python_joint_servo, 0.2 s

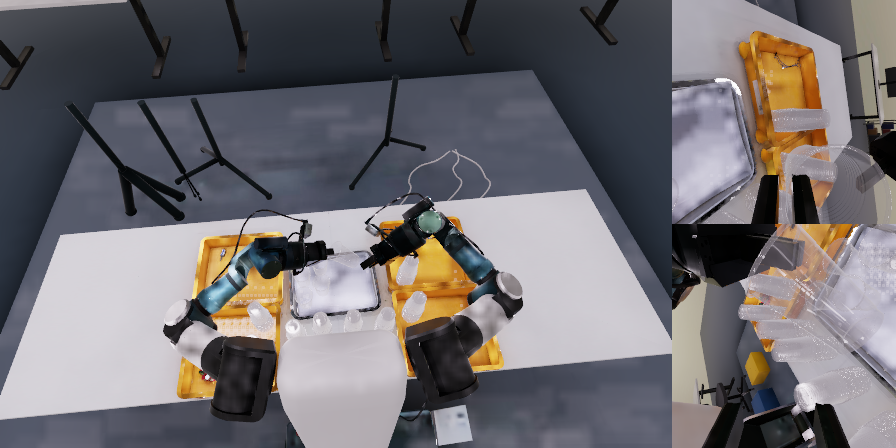R joints -51 -62 19 -101 -119 81 -84, 316 -111 318, -24 79 -56, 39 -45 -80, 48. L joints -52 56 -34 -113 80 43 44, 389 11 280, 27 -80 -53, -17 -58 80, 8. Camera -145 6 1334, 52 -2 -85, -9 -100 -2
right.servo_j([-0.892, -1.074, 0.339, -1.756, -2.072, 1.420, -1.469])
right.gripper.move(0.048)
left.servo_j([-0.908, 0.971, -0.589, -1.977, 1.395, 0.757, 0.768])
left.gripper.move(0.008)

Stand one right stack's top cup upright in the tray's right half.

right.servo_j([-0.972, -1.066, 0.388, -1.732, -2.028, 1.514, -1.549])
left.servo_j([-0.970, 0.935, -0.622, -1.992, 1.247, 0.851, 0.671])
left.gripper.move(0.006)
